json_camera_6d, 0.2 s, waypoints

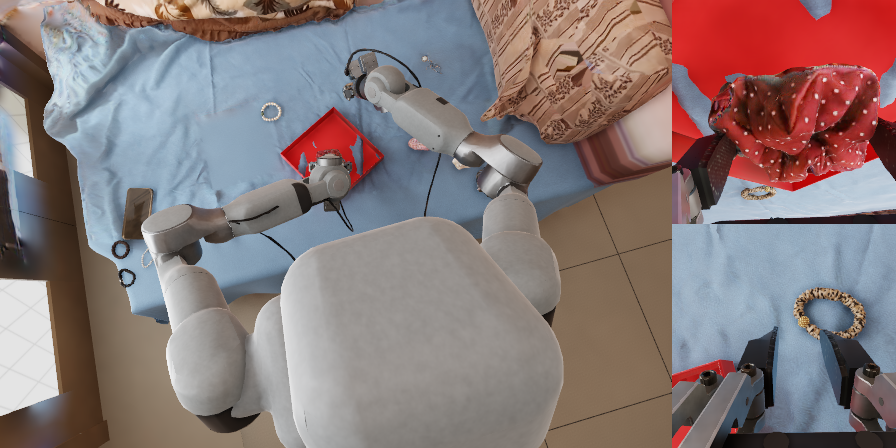R 44 -428 1169, -23 -28 93, 90 -42 10, 30. L -17 -188 1130, 0 -33 94, -100 1 0, 76. Camera 1137, 0 -19 -98
{"right": {"position": [0.044, -0.428, 1.169], "rotation": [-0.363, -0.863, -0.352, 0.903, -0.419, 0.096], "gripper": 0.030}, "left": {"position": [-0.017, -0.188, 1.130], "rotation": [0.005, 0.944, 0.331, -1.000, 0.006, -0.002], "gripper": 0.076}}

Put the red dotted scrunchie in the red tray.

{"right": {"position": [0.045, -0.434, 1.172], "rotation": [-0.361, -0.868, -0.342, 0.907, -0.412, 0.087], "gripper": 0.030}, "left": {"position": [-0.008, -0.181, 1.159], "rotation": [0.004, 0.945, 0.327, -1.000, 0.005, -0.001], "gripper": 0.036}}
